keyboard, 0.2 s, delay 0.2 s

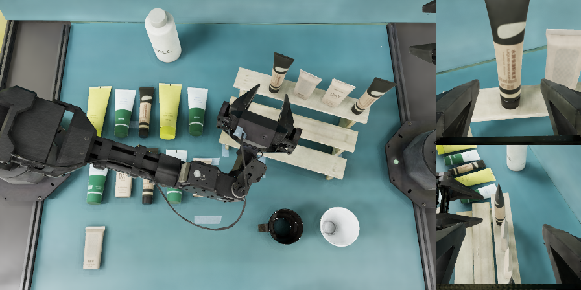R 257 374 258, -79 50 35, 41 0 91, 62. L 86 591 267, 37 14 92, 93 1 -37, 51. Camera 778, -3 96 27, 100 3 0

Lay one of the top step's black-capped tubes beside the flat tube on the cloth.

L> d3 f6 w12 x1
